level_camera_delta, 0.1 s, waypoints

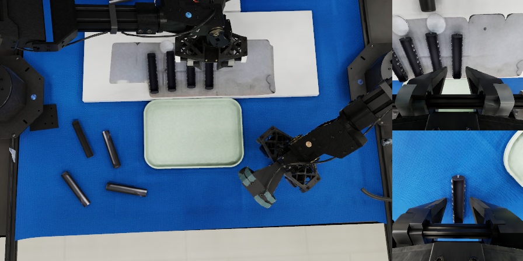R 197 907 95, 0 100 -1, -65 0 76, 42. L 30 853 318, 0 100 -2, 100 0 0, 32. Camera 925, 0 98 19, 100 0 0

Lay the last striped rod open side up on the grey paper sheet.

R506503504501500497501 L500498500500500500501
